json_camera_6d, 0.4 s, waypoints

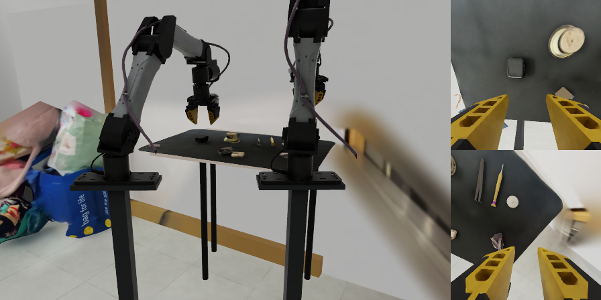R 277 -156 1128, 7 88 48, 96 -18 19, 33. L -79 -105 1225, 5 94 35, 94 7 -32, 56. Camera 312, 0 -96 -27
{"right": {"position": [0.277, -0.156, 1.128], "rotation": [-0.254, -0.446, 0.858, 0.965, -0.180, 0.192], "gripper": 0.033}, "left": {"position": [-0.079, -0.105, 1.225], "rotation": [0.326, -0.345, 0.880, 0.944, 0.074, -0.321], "gripper": 0.056}}

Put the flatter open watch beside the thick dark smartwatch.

{"right": {"position": [0.277, -0.156, 1.128], "rotation": [-0.254, -0.446, 0.858, 0.965, -0.180, 0.192], "gripper": 0.034}, "left": {"position": [-0.034, -0.086, 1.152], "rotation": [-0.122, -0.341, 0.932, 0.990, -0.112, 0.088], "gripper": 0.057}}
